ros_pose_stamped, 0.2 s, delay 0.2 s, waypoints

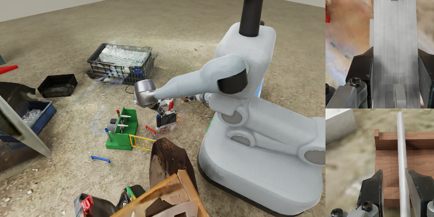R 333 -357 56, 73 -35 -59, -43 -91 1, 20. L 374 -29 108, -36 -44 -82, -77 63 0, 29. Camera -36 773 1090, 34 -62 -71, -88 -48 0
right_pose: {position: {x: 0.3326, y: -0.3569, z: 0.0555}, orientation: {x: 0.870, y: -0.193, z: 0.443, w: 0.102}}
right_gripper: {position: 0.0203}
left_pose: {position: {x: 0.3738, y: -0.0288, z: 0.1080}, orientation: {x: 0.408, y: -0.863, z: 0.128, w: 0.271}}
left_gripper: {position: 0.0290}

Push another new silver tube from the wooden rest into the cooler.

right_pose: {position: {x: 0.3341, y: -0.3655, z: 0.0492}, orientation: {x: 0.862, y: -0.209, z: 0.448, w: 0.109}}
right_gripper: {position: 0.0208}
left_pose: {position: {x: 0.3738, y: -0.0288, z: 0.1080}, orientation: {x: 0.409, y: -0.862, z: 0.128, w: 0.272}}
left_gripper: {position: 0.0000}
